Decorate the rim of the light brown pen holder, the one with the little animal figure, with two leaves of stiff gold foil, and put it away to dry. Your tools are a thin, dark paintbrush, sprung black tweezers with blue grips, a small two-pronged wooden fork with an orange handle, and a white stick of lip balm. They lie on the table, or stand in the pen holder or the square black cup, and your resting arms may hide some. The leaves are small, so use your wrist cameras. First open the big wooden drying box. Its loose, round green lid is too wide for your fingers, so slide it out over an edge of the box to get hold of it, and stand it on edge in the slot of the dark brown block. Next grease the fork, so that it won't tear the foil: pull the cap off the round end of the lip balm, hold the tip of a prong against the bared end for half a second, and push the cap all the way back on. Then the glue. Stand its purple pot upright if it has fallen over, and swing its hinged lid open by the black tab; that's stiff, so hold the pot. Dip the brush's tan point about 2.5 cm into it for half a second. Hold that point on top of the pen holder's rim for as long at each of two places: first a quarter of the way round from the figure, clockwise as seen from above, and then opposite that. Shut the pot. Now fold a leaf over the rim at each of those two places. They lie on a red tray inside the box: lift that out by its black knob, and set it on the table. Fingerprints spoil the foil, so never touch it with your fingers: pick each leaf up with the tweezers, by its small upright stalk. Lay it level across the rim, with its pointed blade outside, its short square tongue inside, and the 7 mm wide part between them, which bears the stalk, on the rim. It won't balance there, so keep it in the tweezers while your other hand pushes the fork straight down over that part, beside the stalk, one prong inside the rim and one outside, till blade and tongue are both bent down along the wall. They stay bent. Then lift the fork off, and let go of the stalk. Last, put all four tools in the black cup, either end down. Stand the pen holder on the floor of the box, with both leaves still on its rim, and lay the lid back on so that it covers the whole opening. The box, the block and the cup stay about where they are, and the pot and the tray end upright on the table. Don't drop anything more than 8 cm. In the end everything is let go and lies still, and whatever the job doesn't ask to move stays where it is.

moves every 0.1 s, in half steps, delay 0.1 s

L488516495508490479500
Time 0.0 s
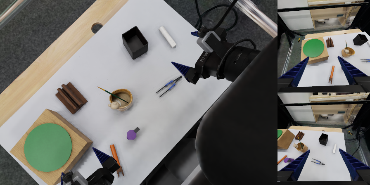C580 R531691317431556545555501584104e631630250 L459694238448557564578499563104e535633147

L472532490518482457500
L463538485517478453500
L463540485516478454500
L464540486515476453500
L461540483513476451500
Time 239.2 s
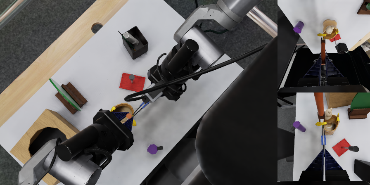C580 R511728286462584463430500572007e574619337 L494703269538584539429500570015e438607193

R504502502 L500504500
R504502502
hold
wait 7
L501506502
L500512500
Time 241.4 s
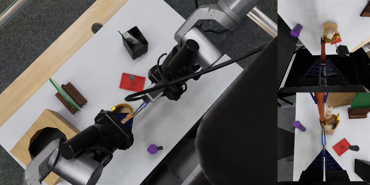C580 R511729286462585463430500572007e575619337 L494710269538584539429500570015e439611195

L500508500
L500510500
L502508499
L499504498
hold
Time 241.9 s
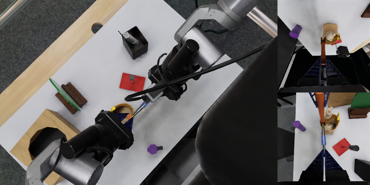C580 R511729286462585463430500572007e575619337 L494712269538584539429500570015e439613195

hold
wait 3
L499494498
L499486498
L500478500
L501474502
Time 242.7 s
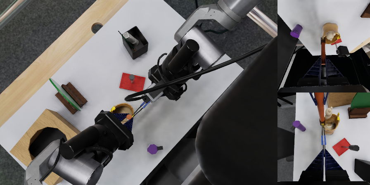C580 R511729286462585463430500572007e575619337 L494711269538584539428500570015e439611195

L500460500
L498450501
L500466503
L501488502
hold
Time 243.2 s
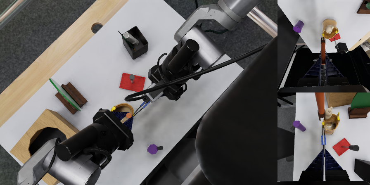C580 R511729286462585463430500572007e575619337 L494702269538584539429500570015e438607193

hold
hold
R500500500500500500509
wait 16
R507498508
R513496515
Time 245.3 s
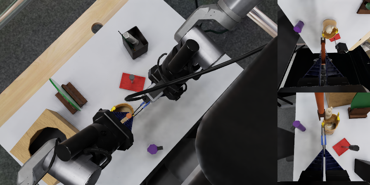C580 R511729286462585463430500572008e575619337 L494702269538584539429500570015e438607193

R512500511
R511500506
R512498508
R513498512e520498501
R508500506e517504498
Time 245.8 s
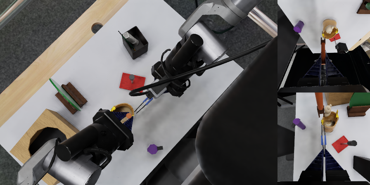C580 R513728289462585463431500572008e576617338 L494702269538584539429500570015e438607193

R505498506
R507498508
R508498509
R511498506
R510500505
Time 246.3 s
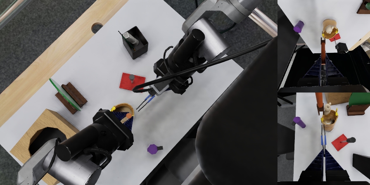C580 R515728291461585463431500572008e579617338 L494702269538584539429500570015e438607193

R504500502
hold
Re509504498
Re509506498
hold
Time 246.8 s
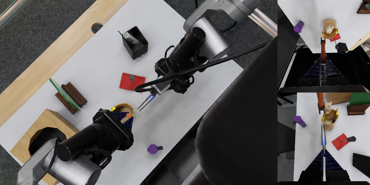C580 R516728291462585463430500571008e580617338 L494702269538584539429500570015e438607193

hold
R501500502502500499509
hold
hold
hold
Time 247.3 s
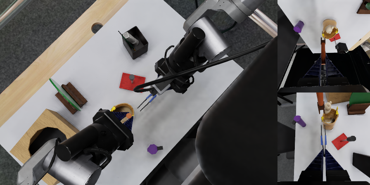C580 R516728291462585463430500572009e581617338 L494702269538584539429500570015e438607193

hold
R489476552500500500490
R479452601
R471450628513498502495
R476452622518494503495e526460509
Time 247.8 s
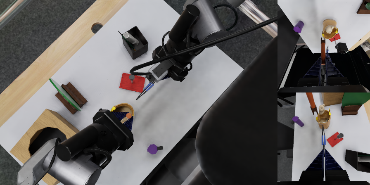C580 R514723299462584462430501571006e577609341 L494702269538584539429500570015e438607193

R479462595537488502495e531480505
R483472560551482503495
R484472546561472503495
R478466557568468502495
R476466555565468499495
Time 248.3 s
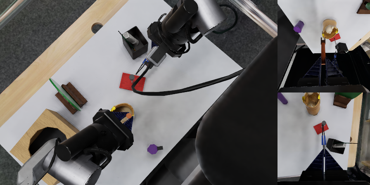C580 R512716321466593486421480558006e580602343 L494702269538584539429500570015e438607193

R483470541556472494495
R487474543553474488495
R491478542553474485495
R490478546555474484495e456532486
R493480546554474480495e460538482
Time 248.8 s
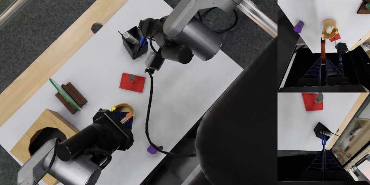C580 R507707337471589535408464514006e568606341 L494702269538584539429500570015e438607193

R493480546551478479495
R491478550553480478495
R497488530531488484495
R499498508509496495495e499512496
Re510510499
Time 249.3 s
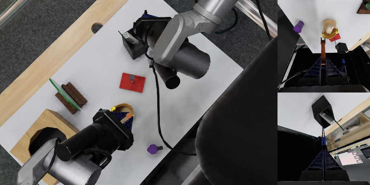C580 R505702346475575561403478488006e558612336 L494702269538584539429500570015e438607193

hold
hold
hold
R496510498
R495520494
R494534487
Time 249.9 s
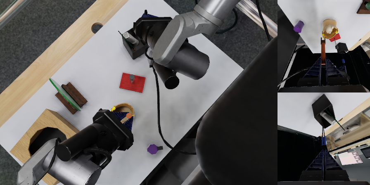C580 R505704346476575562403479487006e559615336 L494702269538584539429500570015e438607193

R495544486e504546480
R498548483e507550478
R497546481
R493546482
R494542484
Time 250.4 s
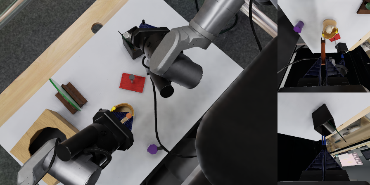C580 R503713343476575562403479487006e559624331 L494702269538584539429500570015e438607193

R501530489
R501524492e508526485
R499524490e510528484
R498524489
R495518491
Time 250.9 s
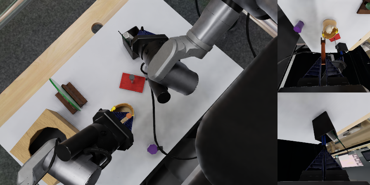C580 R502720341476575562403479487006e559630327 L494702269538584539429500570015e438607193

R498512494
R498510494
R498512494
R499514493
R499514493e506516489
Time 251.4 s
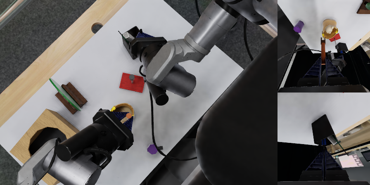C580 R501723340476575562403479488006e558632325 L494702269538584539429500570015e438607193

R499512493e508514491
R500508494
R497504497
R497502497
R497500497
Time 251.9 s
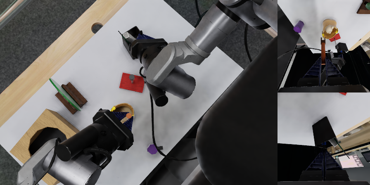C580 R502725339476575562403479487006e559634323 L494702269538584539429500570015e438607193

R499500496
R499500496
hold
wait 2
R499502498500500500519
R499502498500500500519
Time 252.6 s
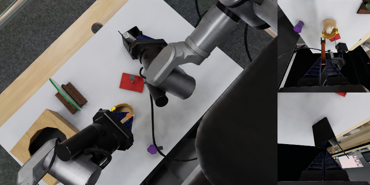C580 R502725339476575562403479487009e559634323 L494702269538584539429500570015e438607193

R499500498500500500513
hold
hold
hold
hold
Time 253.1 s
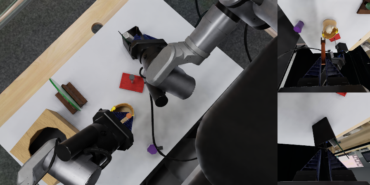C580 R502725339476575562403479487024e559634323 L494702269538584539429500570015e438607193

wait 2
R502480493 L512484505514522507490
R505458488 L526468509526544515490
R504448486 L546476516529548518490
R504448483 L557490519530546519490
R552474511 L564496518530548519490
R599498538 L561498518530548519490
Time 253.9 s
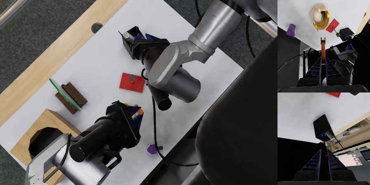C580 R503716335476575562403479487024e559631326 L502698272541581543457475587015e438606197

R634516547 L561500518530546519490
R629516541 L560500520528544520490e514538525
R630514543e618474516 L561502518530544522490e517540525
R632514544e622470505 L561498521531544521490
R632514544 L561500518531544521490
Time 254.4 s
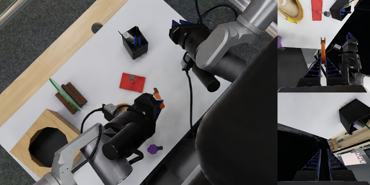C580 R531716348475574562403478486024e584624335 L517698278544576547504446584015e441614205

R627512545 L558502518533544522490
R581510522 L557508517532542525490
R532506506e532498491 L557512519532542525490
Re522506489 L551528516534542524490
L540540515535540525490e532546515
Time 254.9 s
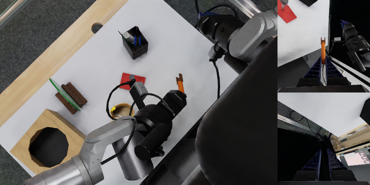C580 R554718356475575562403479487024e601616335 L533698283548571551547430553015e446620215

L527554506532538525490e530548501
L517558504532538525490
L506566500534538526490
L503566497534536526490
L499568496533534529490
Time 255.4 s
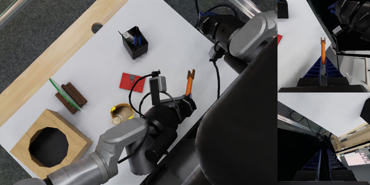C580 R554718356476575562403479487024e603617334 L539712286552565556578437501015e454631217

L502564496535536528490
L502564496535536528490
L499568496535534528490
L500566497535532528490e545554458
L497566497536530529490
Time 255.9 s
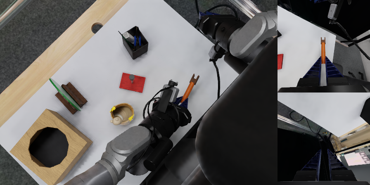C580 R554718356476575562403479487024e603617334 L539729286555559559583468455015e463643211

L499564498536530529490
L499566498535530528490
L497556500519514515490
L495550497
L499530498
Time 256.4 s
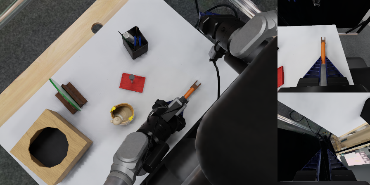C580 R554718356476575562403479487024e603617334 L539743286557554562573501432015e478655202

L499520498
L499510498
L502504499
hold
hold
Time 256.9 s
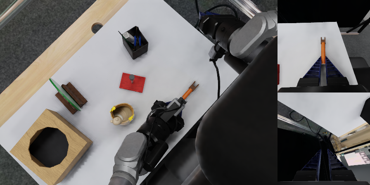C580 R554718356476575562403479487024e603617334 L539747286556555562574501433015e483656202

L504500499
L504500499
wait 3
R497514460478510508512 L500500500500500500522
R493528422454520517512 L500500500500500500522
R490532403446522518507 L500500500500500500517
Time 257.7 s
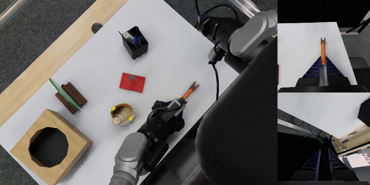C580 R554721350475580554404474495032e604616334 L539747286556554562574500433026e482656202

R489528406448524516500
R491530404447526512500 L500470500
R489528409448526511500 L500440500
R486528408447526509500 L474438470481488493500
R490528410447528506500 L450450437458474486500
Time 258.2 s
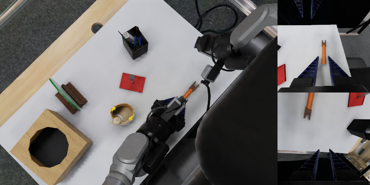C580 R552729325473595515411469533036e605613335 L537740285555556562576496436035e474651202

R489528414449528502500 L437458422451470487500
R487528413449528499500 L441454427454468487500
R492530412449526497500e476520500 L438456426455466488500
R495532409447526494500e463524503 L436458426455462488500
R496520450470514497500 L436456426458460491500e451432463
